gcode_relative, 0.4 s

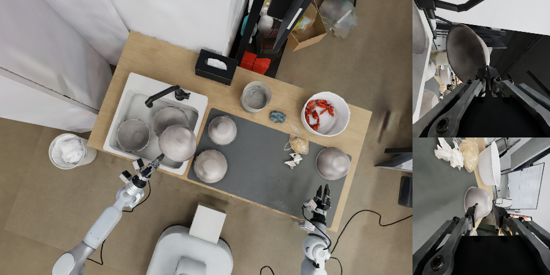R 683 -448 126, 90 -12 -42, 38 -25 89, 36. L 605 313 261, 80 -43 41, -35 21 91, 6. Camera 649 139 1324, 8 2 -100, 29 -96 1

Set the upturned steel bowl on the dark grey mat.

T1 G91 G1 X-48.7 Y94.2 Z24.0 A16.4 B-12.4 C-1.3 S30.2
T2 G91 G1 X1.0 Y-110.7 Z8.7 A4.4 B12.3 C0.6 S0.0
